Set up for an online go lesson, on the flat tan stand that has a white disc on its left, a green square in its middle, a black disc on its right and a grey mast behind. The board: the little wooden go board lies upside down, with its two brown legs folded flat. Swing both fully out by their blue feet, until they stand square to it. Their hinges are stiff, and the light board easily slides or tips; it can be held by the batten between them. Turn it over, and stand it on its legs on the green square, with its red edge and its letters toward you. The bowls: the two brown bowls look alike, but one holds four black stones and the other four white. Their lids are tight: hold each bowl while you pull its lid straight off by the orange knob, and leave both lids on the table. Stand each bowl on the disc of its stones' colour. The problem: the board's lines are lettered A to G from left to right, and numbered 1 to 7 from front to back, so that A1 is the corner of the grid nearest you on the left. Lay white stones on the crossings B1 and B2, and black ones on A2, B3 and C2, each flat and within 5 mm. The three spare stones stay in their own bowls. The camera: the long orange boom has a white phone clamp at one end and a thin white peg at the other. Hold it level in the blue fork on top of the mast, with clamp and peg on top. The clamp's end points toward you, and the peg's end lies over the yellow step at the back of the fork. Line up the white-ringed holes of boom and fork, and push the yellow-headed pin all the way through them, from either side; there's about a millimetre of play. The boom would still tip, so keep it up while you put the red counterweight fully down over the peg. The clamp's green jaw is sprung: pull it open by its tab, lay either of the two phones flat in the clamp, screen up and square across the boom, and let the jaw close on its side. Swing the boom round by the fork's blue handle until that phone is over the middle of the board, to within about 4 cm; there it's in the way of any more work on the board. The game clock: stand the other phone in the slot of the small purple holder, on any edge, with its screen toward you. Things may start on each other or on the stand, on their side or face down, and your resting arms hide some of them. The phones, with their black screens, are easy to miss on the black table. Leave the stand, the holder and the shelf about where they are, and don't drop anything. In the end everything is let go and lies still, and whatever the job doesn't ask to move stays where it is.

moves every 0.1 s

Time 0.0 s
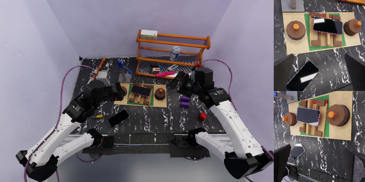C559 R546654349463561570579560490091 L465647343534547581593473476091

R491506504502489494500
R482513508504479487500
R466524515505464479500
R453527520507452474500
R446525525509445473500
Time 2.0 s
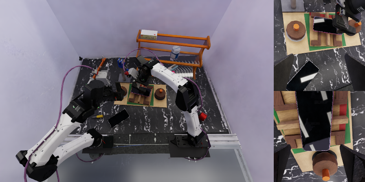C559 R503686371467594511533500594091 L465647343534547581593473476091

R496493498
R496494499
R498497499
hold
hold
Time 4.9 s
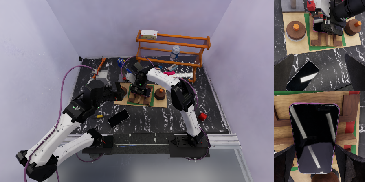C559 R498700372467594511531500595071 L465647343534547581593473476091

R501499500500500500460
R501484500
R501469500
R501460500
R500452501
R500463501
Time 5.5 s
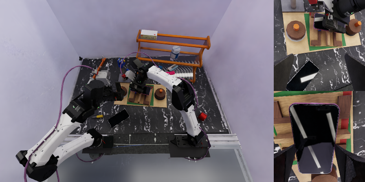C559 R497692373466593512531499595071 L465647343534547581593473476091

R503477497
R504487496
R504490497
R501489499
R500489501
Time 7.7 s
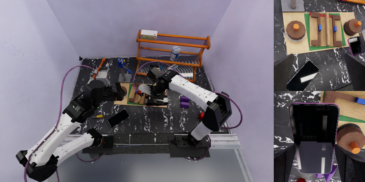C559 R525682339469595498498501600071 L465647343534547581593473476091

R540526447504477506490
R535535453504479506490
R526543462503482505490
R520545470502486505490
R510540482502490505490
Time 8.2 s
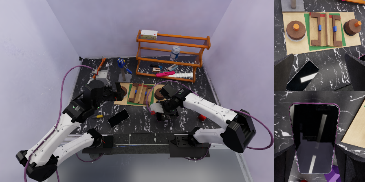C559 R540695321469595493479500598071 L465647343534547581593473476091

R504535490502493505490
R498529496502495505490
R496526499501497505490
R497523498500497504490
R497521497499497503490
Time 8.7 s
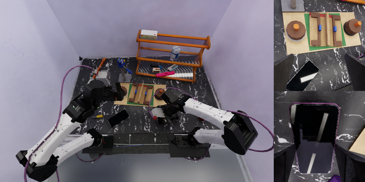C559 R541704320468594494476498597071 L465647343534547581593473476091

R499520495498498502490
R501520493497498501490
R501516492497498501490
R501512493497498501490
R501509493497498502490
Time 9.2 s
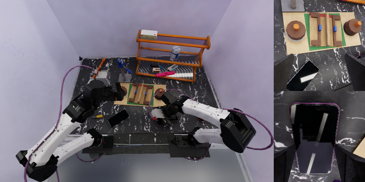C559 R541707320468594494476498597071 L465647343534547581593473476091

R501508493497498502490
R501508492497498502490
R501508492497498501490
R502507493498498501490
R500504496
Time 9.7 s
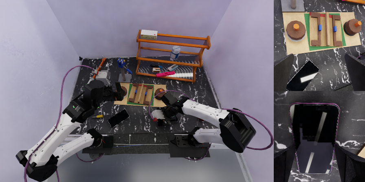C559 R541709318467594492475500597071 L465647343534547581593473476091

R500502499499499501518
R500501499499500500518
R501501499499500499517
hold
hold
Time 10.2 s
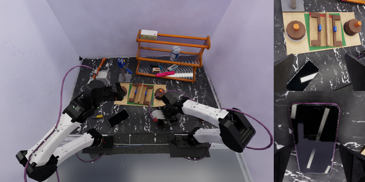C559 R541709318466594491474500597088 L465647343534547581593473476091

hold
hold
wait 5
R504485501 L518500505504512501460
R506471502 L535500510508524502460
R507451505501501501500 L556509517512539504460
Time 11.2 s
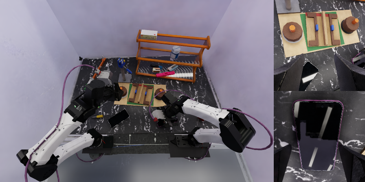C559 R542707317468594489475502597088 L469649344542547578591475466051

R507436509503501504500 L571517523515548506484
R504423514502503513500 L577525526515553507489
R501418515498504520500 L580525526516556506500
R494423529498508533500 L577524524516556505500
R485430542501509545500 L574518523516555503500
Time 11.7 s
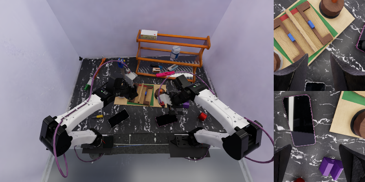C559 R544679330448585501489492599088 L494671352571556543560485421039

R485454550503512548500 L572508523516553500500
R485471556505512548500 L570505523516552499500
R486482558508512544500 L565507519513549499500
R488489556509511541500 L559512516510546500500
R491499549508510536500 L551512509507540501500
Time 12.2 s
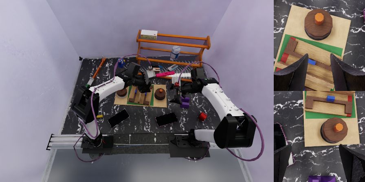C559 R544675349417552518517492598088 L518681365582557507512496401039

R492503545508509532500 L544511503505535501500
R493509538509507526500 L534505501503527500500
R495513534509506522500 L528499501503520499500
R496515529509504519500 L517496497501513499500
R497516525509504516500 L509494492500509498500
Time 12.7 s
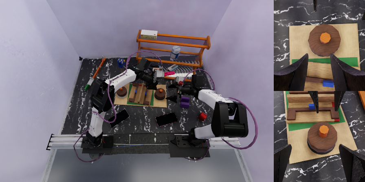C559 R544686360409530530530497595088 L529685370580559491488501401039

R497516520508503514500 L504493489499507498500
R497514517508502512500 L504492490498506498500
R498512512506501509500 L504492491498505498500
R498512507503501507500 L505491492498504497500
R498503504504500505500 L505493494499504497500
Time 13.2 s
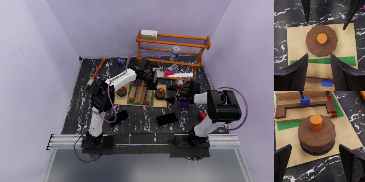C559 R543697363408521534535502594088 L529684369580559488485500401039

R498496502504499504500 L504496495499503498500
R499491502505499503500 L502497497
R499491501504498502500 L501498500
R499493499503498502500
R499494499502498502500 L499502501
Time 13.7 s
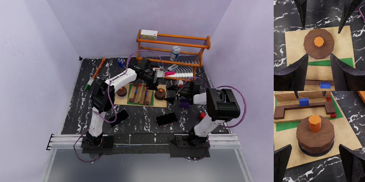C559 R543697364408519534535501594088 L530683367581557485482500402039

R499495499502499502500 L500502502
R499496499 L500502501
R499498499 L500502501
hold
hold
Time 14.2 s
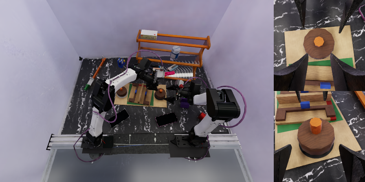C559 R543696364407516534534500594088 L530683367581557485482500402039

hold
hold
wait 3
R491504508502502499500 L508507502501499499500
R482507515504503500500 L516515502502498499500
R476514516503503500500 L521523501
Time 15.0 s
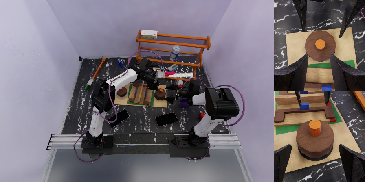C559 R540697365407516534534499594088 L533684368582556485481502402039

R473520514 L521531498
R478517511501502499500 L515532496499498502500
R482514509500502499500 L509529497498498502500
R488508508 L504519501499498502500
R493505508 L500512502
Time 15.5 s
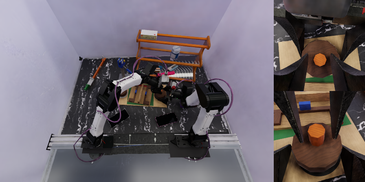C559 R533703366407516533534501594088 L538692365581556484480501402039

R496502507 L499508502
R497501507 L498506501
R497501507 L498506501
R497502507 L498506501
R498501506 L498506500
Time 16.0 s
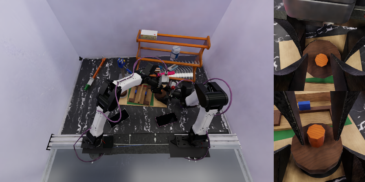C559 R533704366407517534534502594088 L538693366581557485481501402039

R499500506 L498505500
R500498506 L499503500
R500497505
R500498503501500500460 L500500500500500500462
R500500500501499500460 L500500499500500500462
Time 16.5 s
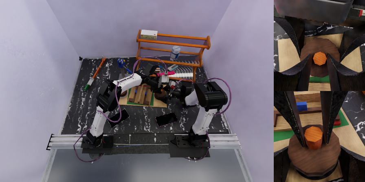C559 R532704368408517535536500593079 L538694366581557486483500402024

R500500500501499500460 L500500499500500500474
R500500499501499500460 L500500500501500500480
R500500499501499500460 L500500500501500500480
L500500500501500500480
hold
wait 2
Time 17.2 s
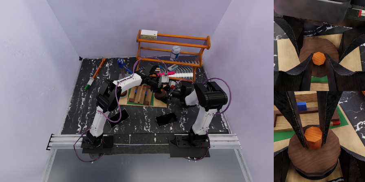C559 R533704368408517535536500593080 L538694366581557486483500402021

hold
R503516493493502497490 L503492501501501498490
R507532488485506495490 L505484502502502496490
R508539484482506495490 L506475502503502494490
R509545480479507494490 L508467502504502493490
R508545479479507494490 L507459501503502494490
R508544480479507494490 L506450500503502494490
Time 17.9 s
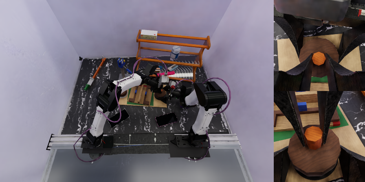C559 R532704368408516535535500594080 L538694366580558486483500401021

R508544480479507493490 L506443500503503494490
R509544480479507493490 L506436500503503493490
R509544480478508493490 L503437502504503491490
R509544480478508493490 L498445503504503491490
R509544480478508493490 L491456500502503493490
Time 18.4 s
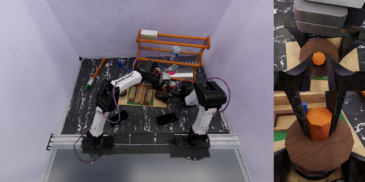C559 R532704368407515534535499594080 L539686367581557487483502402021

R509544480478508493490 L488463499501503494490
R506530486485505495490 L487466500501503494490
R503516492491503497490 L485467501501502494490
R501507495495501498490 L487469500501502494490
R500499499499500499490 L490471497500503495490
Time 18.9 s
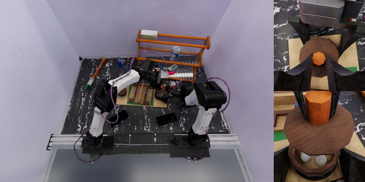C559 R532704368407515534534499594080 L536683368582557488483504401021

L494472496500503495490
L496473496500503495490
L496472496500503495490
L496472497500503495490
L497473498500503495490
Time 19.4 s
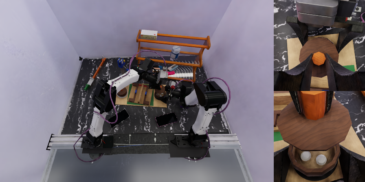C559 R532704368407516534534499594080 L535681367582556486482502402021

L498477500501502495490
L501485501501501497490
L502493501
L502500501
L502504501
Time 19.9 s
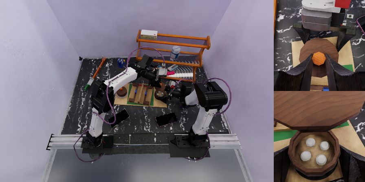C559 R532704368407517534534500594080 L534675367584552486481504402021

L501506500
L501506500
L501506500
L501506500
L500506501
L500506501
L500506501
L491501502500496500490
L483497503500492500490
R500489499 L466490501499486501490
R500478499 L452477501500481500490
R497466496500501500490 L436463504503475498490
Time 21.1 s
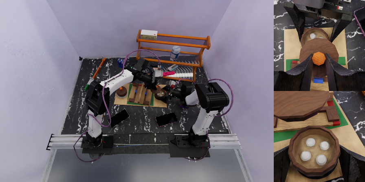C559 R533702368408518536536501593080 L525677364583555491490499401021

R492457493502502501490 L427458505504472497490
R484454486500509501490 L419470503504470498490
R478456479496515501490 L416485502502469499490
R475465476495525502490 L415502500500469500490
R476471479497532502490 L414510499499469501490
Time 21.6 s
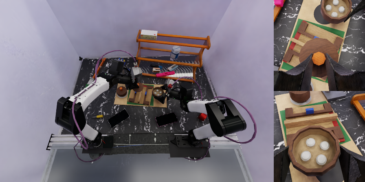C559 R524685359413518546547497588080 L493668363581554521525501403021

R477486479498533503490 L415513498499469501490
R480494481498532503490 L415512497500470501490
R482495484499531505490 L415512497500471501490
R482490485501530506490 L416512496500471501490
R479487484503529509490 L415515496500472501490
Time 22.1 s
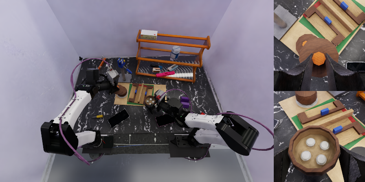C559 R511686343427521565566499575080 L459670362567554551560501420021

R476487483505528512490 L416518493499472501490
R475500482504525512490 L417523492499474502490
R474512483503523513490 L420527492500475502490
R477515488503518512490 L425535492500478501490
R476511491503514514490 L428541493501479501490
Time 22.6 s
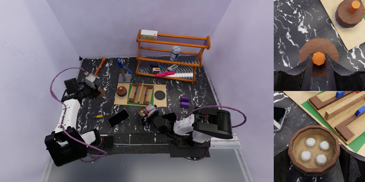C559 R502698330439525575576493564080 L427677361543557570585501447021

R479500499503509516490 L438539497502483501490
R478494503503506517490 L446537499502485502490
R480489506503504517490 L463533501503491502490
R482491505502502514490 L476530502504494502490
R485496504502501510490 L489528502504498501490
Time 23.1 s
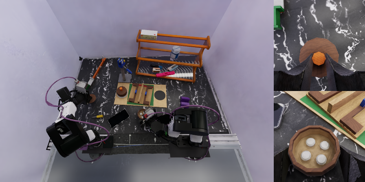C559 R500705329444521580581495559080 L407691358527559577594500467021

R487501502501500507490 L496526502503500501490
R488501502501500506490 L499520502503501501490
R489500501500500504490 L499517501
R490500500500499503490 L500516500502501500490
R491500500 L502517498
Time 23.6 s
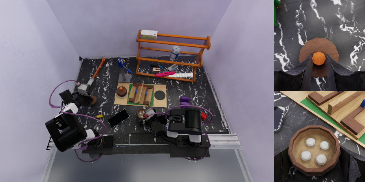C559 R499705329444518581582498558080 L406699359526558577595501467021

R490500500 L502514497
R490500500 L502509497
R491500500 L501505498
R494500499 L501504499
R497500499499499501514 L501505498
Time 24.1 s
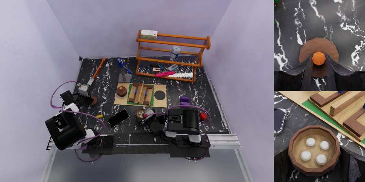C559 R498705330444517581582499557080 L406701359526558577594501467021

R498500499499499501512 L502505498
R498500499500499501512 L502505497
L502503498
hold
R499495501
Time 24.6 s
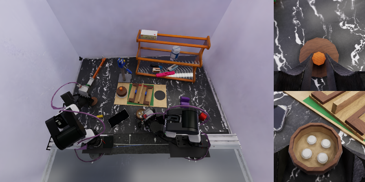C559 R497707329443518580581499559091 L407702358527557578594501467021

R499494501
R499494501
R499494501
R499495501 L500501500499500500525
R500496501 L500501500499500500525
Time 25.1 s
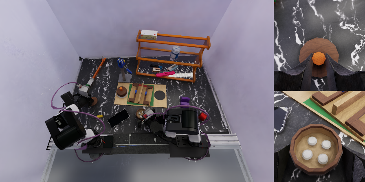C559 R497706329442517580581500559091 L407702358527557578594501467032

R500497501 L500501500499500500523
R500498501
hold
hold
hold
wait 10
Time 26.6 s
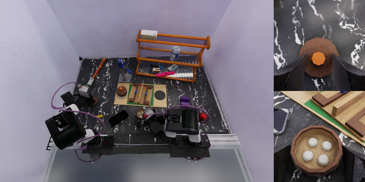C559 R497706329442517580581500559091 L407702358527557577594501467045

R505490493 L497488494
R510480487 L495477489
R517470479 L497462483500500499500
R525473473498501495500 L499449480502502499500
R520486483497494488500 L528449495509512494500
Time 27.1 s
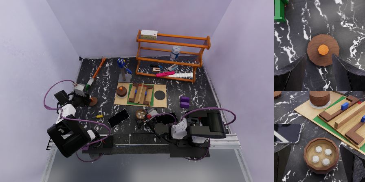C559 R497688324439508579579508561091 L403691355524557579595503468045

R512499496496488482500 L556456510515521489500
R497512511496477477500 L577475521518528486500
R481517516496467475500 L584487527519530485500
R467514522496461478500 L576496525519527486540
R461510522495458483500 L568499524518525487540
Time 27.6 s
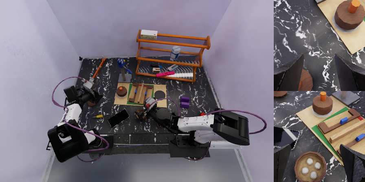C559 R495680335427516566567499575091 L429685362555539573580499440069

R460513526494457485460 L559498522518522489536
R461519528493456484460 L555497520519520491509
R462520531492457485460 L547500515517517492505
R464516531491458487485 L541504512515515493500
R468518529491461488490 L533506508512512493500
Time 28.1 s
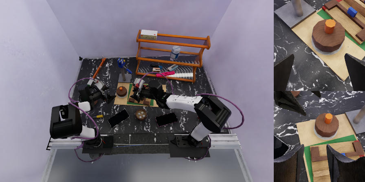C559 R481677357410527533533494594040 L448691368574525562564499423091

R471522526491464489500 L528507505510510494500
R476530522491468490500 L523507501507508495500
R479535520490472490500 L519507498505507496500
R484534516491479492500 L513502496504505497500
R488529515492485494500 L508498495503503497500
